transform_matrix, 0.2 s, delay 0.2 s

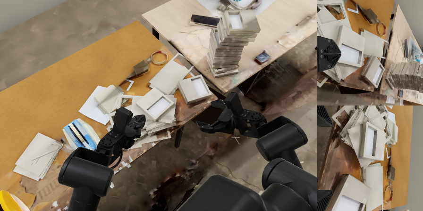R 372 -334 85, 78 22 -58, 25 -97 -2, 108. L 473 -110 139, 33 -77 -55, -92 -39 -1, 0. Camera 127 78 948, 38 -29 -88, -61 -79 0
right matrix: 0.568 0.254 0.783 0.372 0.129 -0.967 0.220 -0.334 0.813 -0.024 -0.582 0.085; gripper: 0.108
left matrix: 0.209 -0.919 0.334 0.473 -0.503 -0.394 -0.769 -0.110 0.838 -0.007 -0.545 0.139; gripper: 0.000

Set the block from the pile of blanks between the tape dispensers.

right matrix: 0.568 0.253 0.783 0.372 0.129 -0.967 0.219 -0.334 0.813 -0.023 -0.582 0.085
left matrix: 0.167 -0.960 0.224 0.518 -0.541 -0.279 -0.794 -0.131 0.825 0.012 -0.566 0.119; gripper: 0.068
